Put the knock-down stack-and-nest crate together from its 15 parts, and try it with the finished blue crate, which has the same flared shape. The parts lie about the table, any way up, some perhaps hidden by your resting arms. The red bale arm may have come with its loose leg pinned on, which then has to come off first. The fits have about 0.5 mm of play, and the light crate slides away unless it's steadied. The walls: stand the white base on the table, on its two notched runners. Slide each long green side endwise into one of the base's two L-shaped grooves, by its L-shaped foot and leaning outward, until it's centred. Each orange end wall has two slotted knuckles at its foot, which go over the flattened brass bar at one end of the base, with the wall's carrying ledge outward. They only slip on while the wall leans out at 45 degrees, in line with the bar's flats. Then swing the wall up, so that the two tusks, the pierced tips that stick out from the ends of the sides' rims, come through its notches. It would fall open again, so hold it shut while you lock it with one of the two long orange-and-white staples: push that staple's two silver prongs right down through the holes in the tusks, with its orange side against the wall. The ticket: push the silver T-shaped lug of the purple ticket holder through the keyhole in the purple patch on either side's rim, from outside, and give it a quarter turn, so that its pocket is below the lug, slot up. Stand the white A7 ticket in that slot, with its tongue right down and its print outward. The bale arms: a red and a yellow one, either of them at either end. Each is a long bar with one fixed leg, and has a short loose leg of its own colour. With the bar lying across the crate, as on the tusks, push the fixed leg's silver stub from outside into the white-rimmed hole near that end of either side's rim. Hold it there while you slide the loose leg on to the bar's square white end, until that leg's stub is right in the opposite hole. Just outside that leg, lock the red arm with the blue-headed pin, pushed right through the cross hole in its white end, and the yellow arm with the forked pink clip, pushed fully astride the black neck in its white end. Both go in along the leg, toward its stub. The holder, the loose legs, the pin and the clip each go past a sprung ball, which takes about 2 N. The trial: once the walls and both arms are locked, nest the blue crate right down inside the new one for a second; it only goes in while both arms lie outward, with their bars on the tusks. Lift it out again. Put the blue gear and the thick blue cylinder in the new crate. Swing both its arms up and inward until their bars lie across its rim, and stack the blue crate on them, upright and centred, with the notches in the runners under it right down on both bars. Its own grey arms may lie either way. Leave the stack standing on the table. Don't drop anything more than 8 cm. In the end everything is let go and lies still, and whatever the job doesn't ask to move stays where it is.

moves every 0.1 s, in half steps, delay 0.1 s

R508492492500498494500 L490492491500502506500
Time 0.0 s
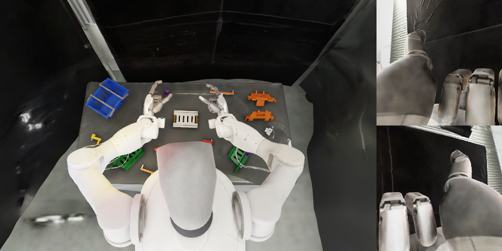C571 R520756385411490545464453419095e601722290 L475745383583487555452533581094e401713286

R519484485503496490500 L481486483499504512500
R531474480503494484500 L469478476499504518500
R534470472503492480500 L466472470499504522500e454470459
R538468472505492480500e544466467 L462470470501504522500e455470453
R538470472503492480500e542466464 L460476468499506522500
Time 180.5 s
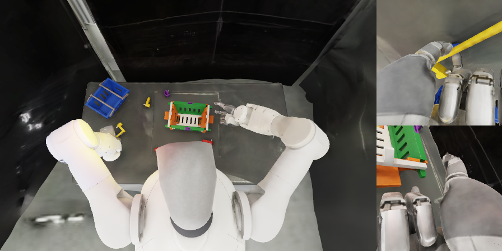C571 R538771371412526541482404523068e595673302 L405792340502600503431499573007e413667300

L596506542500544500495e535508520
L594506542500544500495
L590506539500542500495
L584508537500538502495
L564512528500530500495
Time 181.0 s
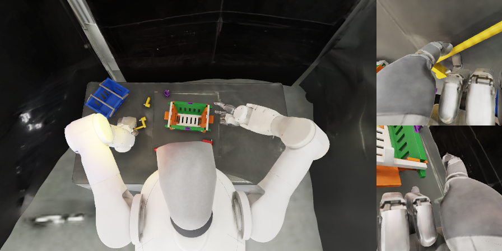C571 R538771371412526541482404523068e595673302 L433794352502600502470499595007e425670306

L549516519500522500495e511522509
L527522512500512500495e502526506
L510526505500504500495
L504520500
L502510500
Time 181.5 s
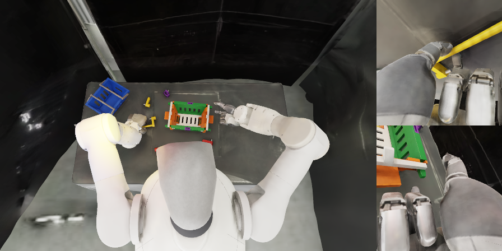C571 R538771371412526541482404523068e595673302 L440799355502600502480499598007e428675308

L500504500
hold
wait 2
L502498502500500500514
L502496502500500500509
L500496500500500500511
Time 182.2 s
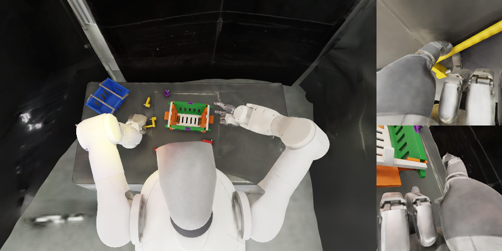C571 R538771371412526541482404523068e595673302 L440799355502600502480498598013e428675309

L500496498500500500508
L500498500500500500505
hold
hold
hold
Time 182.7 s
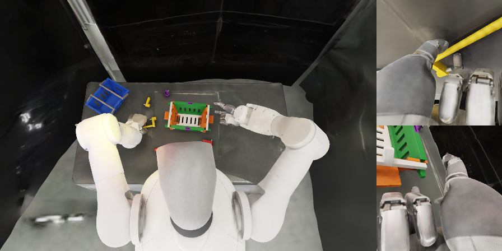C571 R538771371412526541482404523069e595673302 L440799355502600502480499598019e428673308

hold
L496488496
L494474494
L494462494
L492458492502500498500
L486468493503502488500
L484478497503502478500
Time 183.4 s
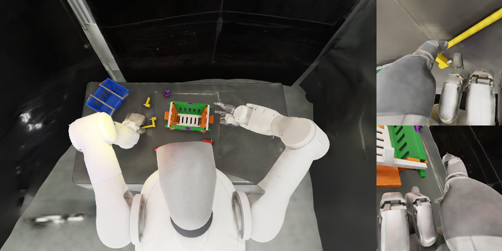C571 R538771371412526541482404523069e595673302 L438791353505600503480498598019e425669305

L474492498506500466500e406524460
L466502502509502454500e387552447
L462510498507500456500
L468510498506498462500
L480508499506500474500
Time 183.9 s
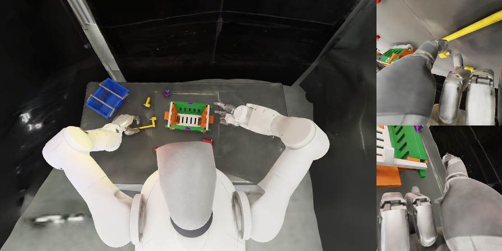C571 R538771371412526541482404523069e595673302 L431790353542590509482499598020e403677295

L486506497503500484500
L492502500501500488500
L494502500500500492500e479520481
Le485512485
L496502498
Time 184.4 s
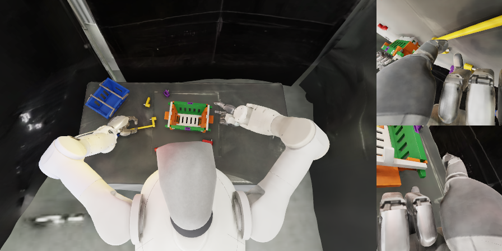C571 R538771371412526541482404523069e595673302 L429790353551585510482499598020e397684290

hold
hold
L502508502
L504514502
L506514500
L506512500
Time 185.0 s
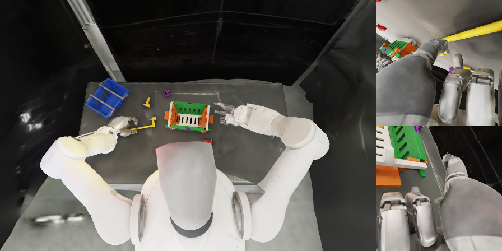C571 R538771371412526541482404523069e595673302 L429793353551585510482499598020e397686290

L504510500e494514494
L504510500e492514492
L502510498
L502510498
L502508500500498502500
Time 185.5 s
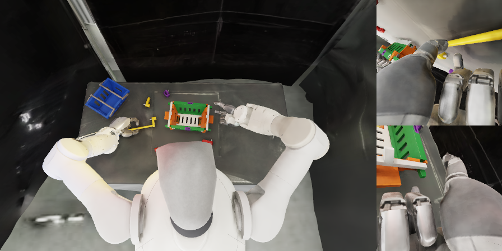C571 R538771371412526541482404523069e595673302 L430795353551585510482499598020e397689289

L504506500
L504506500
L502506500e494512492
L502506502e492512492
L502508500
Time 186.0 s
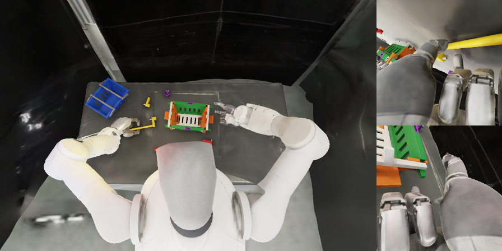C571 R538771371412526541482404523069e595673302 L431797353550586511481499598020e397691289

L504508500
L504506500
L504506500
L504506500
L502504500
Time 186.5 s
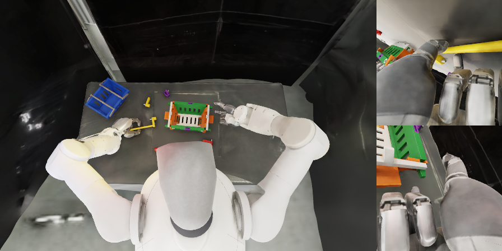C571 R538771371412526541482404523069e595673302 L432799353550586510482499598020e397692290

hold
Le494506494
Le494506494
hold
hold
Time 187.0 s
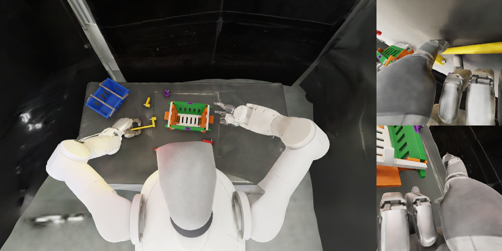C571 R538771371412526541482404523069e595673302 L432799353550586510481499598020e397693289

hold
L502500500500500500493
L502502500500500500493
L502502500500500500495
hold
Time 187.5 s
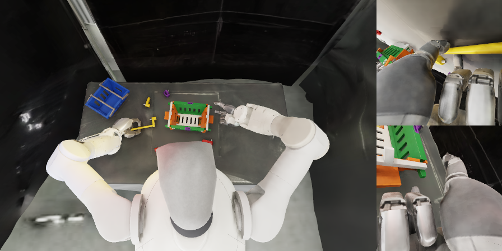C571 R538771371412526541482404523069e595673302 L432799354550586511481499598014e397693289

L502500502500500500488
L502500502500500500488
L502500500500500500495
L500500500500500500495
L500500500500500500495
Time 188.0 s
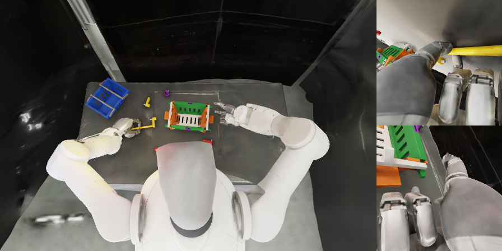C571 R538771371412526541482404523069e595673302 L432799354550586511481499598007e396692289

L502488500
L500476500
L498472502
L500482502
L500480502
L500474500e485486483
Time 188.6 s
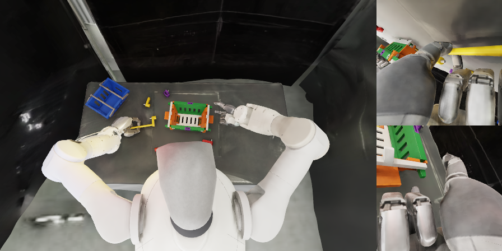C571 R538771371412526541482404523069e595673302 L432793353550586510481499598007e395689287

L498472502e485484483
L498482500
L500494500
hold
hold
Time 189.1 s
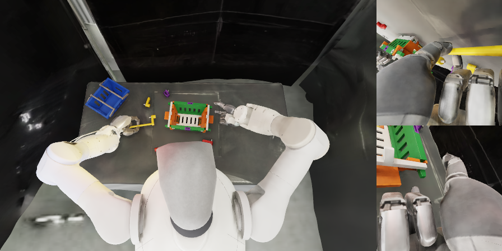C571 R538771371412526541482404523069e596673302 L432790353550586510481499598007e393686285

hold
R494492500508502498491 L510490505504498496495
R488482499518506499491 L520482507508496494495
R480466499532512500488 L537470514513494491495
R472452500544518499491 L553458519519492487495
R468446500548520499488 L569444522525488483495
R466444498552520499492 L581436525527486482495
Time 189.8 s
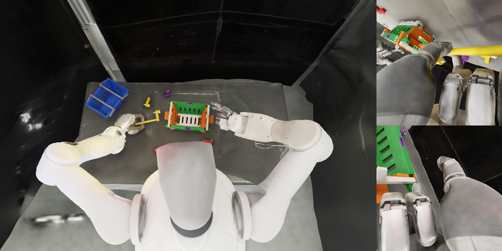C571 R532760371419509558482402491047e599677300 L445780358558577527474486595007e393688285

R466446496552520499488 L585434527529486480495
R464446496552520499491e586694435 L587434527529486480495e504536504
R462446496552520499500e597796380 L587436525529486480495e486580471
R501434510564536496500e549816355 L583438525529486480495
R527416524579550493500e491806343 L579442523527484480495
